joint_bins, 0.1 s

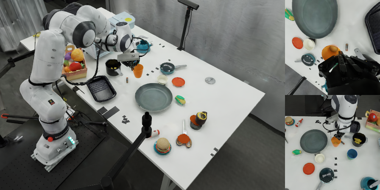R joints -7 29 8 -112 -19 145 -17, 636 -3 124, 9 -12 -99, -55 82 -15, 4. Camera -273 -717 1110, 56 39 -74, 57 -82 0

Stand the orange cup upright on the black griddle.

129 122 129 120 128 130 131 1
